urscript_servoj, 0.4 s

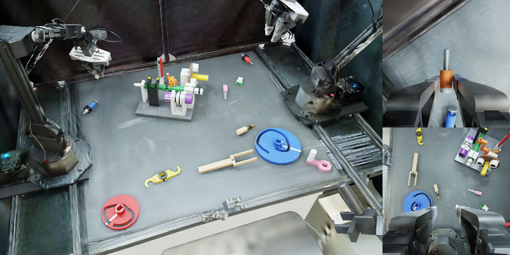R joints -8 -34 9 4 92 -7, 16 -237 350, -1 38 -93, 100 1 0, 28. L joints 64 3 26 -3 48 8, 337 295 85, 18 -14 -97, -55 -83 2, 15. Camera -712 228 864, 64 -19 -74, -29 -96 0
servoj([-0.1483, -0.6017, 0.1654, 0.0675, 1.6080, -0.1208]) # right
rq_move(136) # right
servoj([1.1174, 0.0535, 0.4484, -0.0460, 0.8333, 0.1436]) # left
rq_move(191) # left

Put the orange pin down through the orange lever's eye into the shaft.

rq_move(135) # right
servoj([1.0910, -0.0034, 0.2227, -0.1702, 1.1863, -0.0656]) # left
rq_move(255) # left
